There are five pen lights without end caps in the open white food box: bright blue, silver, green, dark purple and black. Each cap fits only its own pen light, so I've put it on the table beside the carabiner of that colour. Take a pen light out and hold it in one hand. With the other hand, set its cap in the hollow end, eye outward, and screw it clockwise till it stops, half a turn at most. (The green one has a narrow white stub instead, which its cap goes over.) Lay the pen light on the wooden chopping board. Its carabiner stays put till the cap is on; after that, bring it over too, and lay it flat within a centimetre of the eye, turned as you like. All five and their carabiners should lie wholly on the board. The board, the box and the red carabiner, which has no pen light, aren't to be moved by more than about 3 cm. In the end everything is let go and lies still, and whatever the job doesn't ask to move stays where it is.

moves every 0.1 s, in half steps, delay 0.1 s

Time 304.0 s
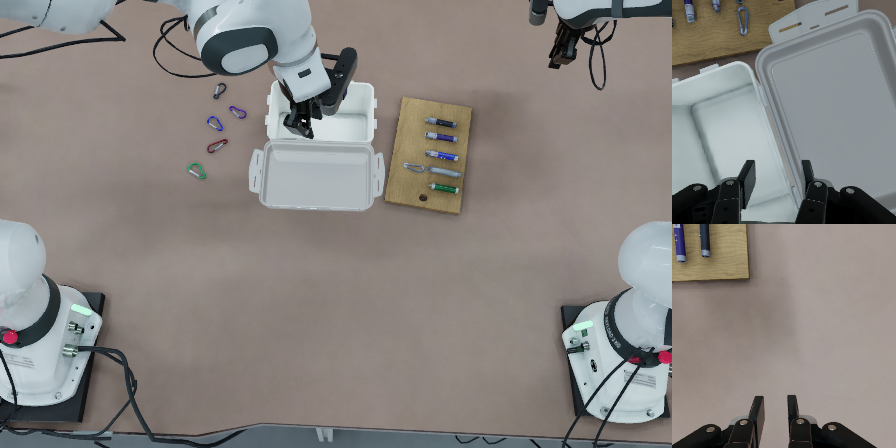C566 R612743452500600500520500598023e635619350 L485741410513599496463501407043e378625368

L378508483505508509500
L369508482505508509500
L383510486507506507500
L376518487508506509500
L373526487508508512500
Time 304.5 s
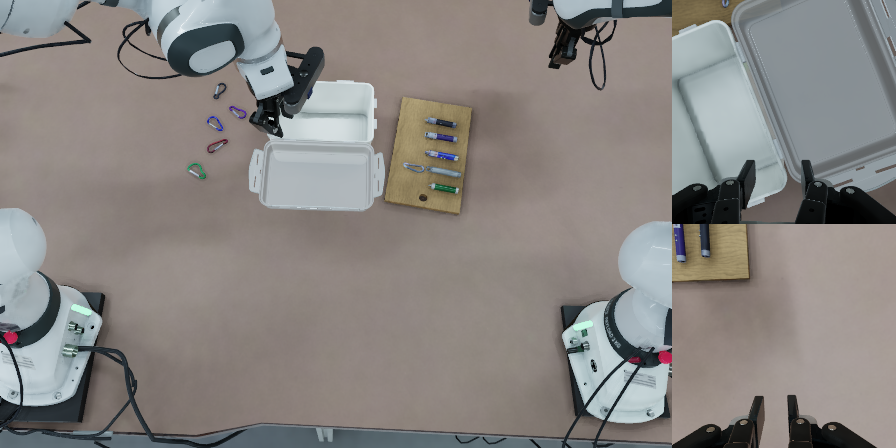C566 R612743452500600500520500598023e635619350 L472740410512599496459501409043e372619360

L362532486508508512500
L380532489508506512500
L377544491509504513500
L374558491508504515500
L369566491508506515500
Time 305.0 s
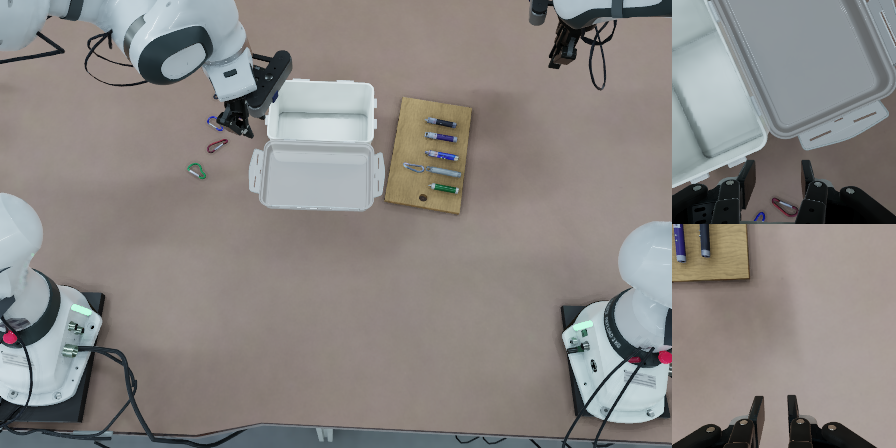C566 R612743452500600500520500598023e635619350 L458742409512599497455502411043e369615350

L386560492506504513500e532482434
L389570492505504514500e531488454
L389582492506506516500
L387592490506506516500
L406578490506506513500
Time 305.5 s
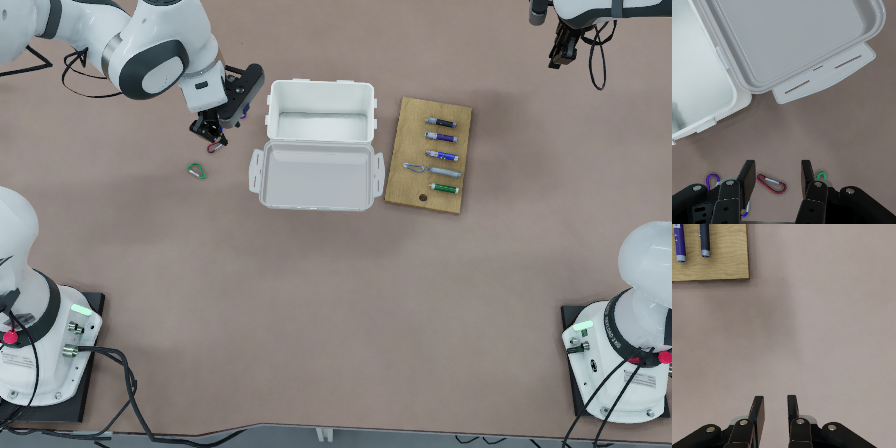C566 R612743452500600500520500598023e635619350 L444750410509600497452502412043e369613347

L407578489506508513500
L411582488505510512500
L410588483502510511500
L418590477499508508500
L432584472497508505500
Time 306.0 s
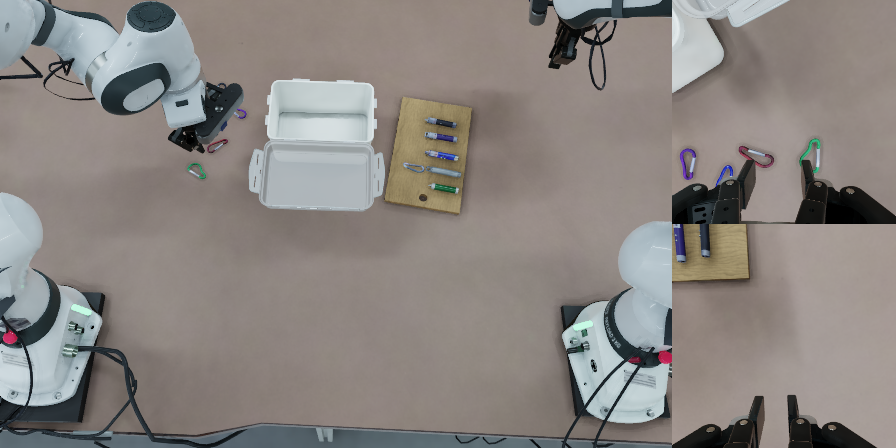C566 R612743452500600500520500598023e635619350 L431761412502600502446503416043e368615352

L447568470496506504500
L461560471497504503500
L468552473
L472546474500502503500
L475540474
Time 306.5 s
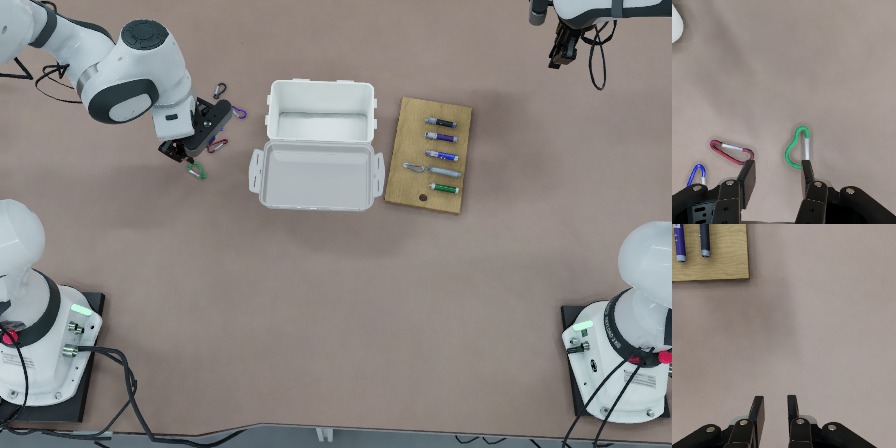C566 R612743452500600500520500598023e635619350 L426770411501600500443501418043e365619360

L477530477
L479528479
L481528482
L483528481
L486528481
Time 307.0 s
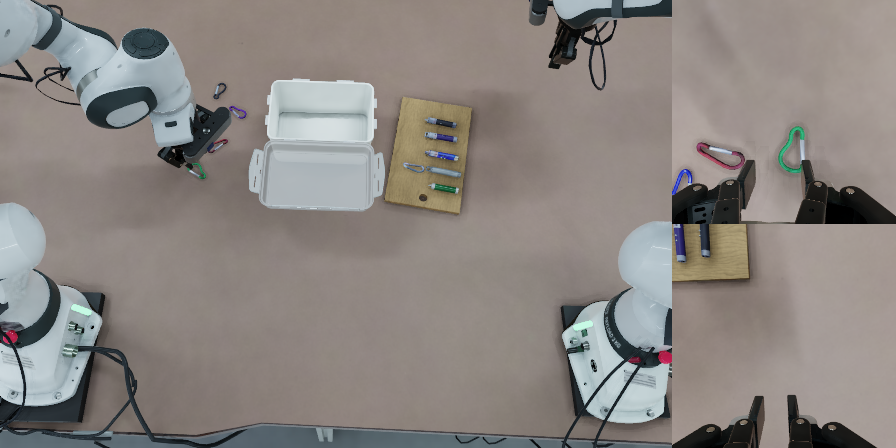C566 R612743452500600500520500598023e635619350 L424774411501600500443501418043e365620363

L487526482
L488522484
L487516485
L487512485
L487510485
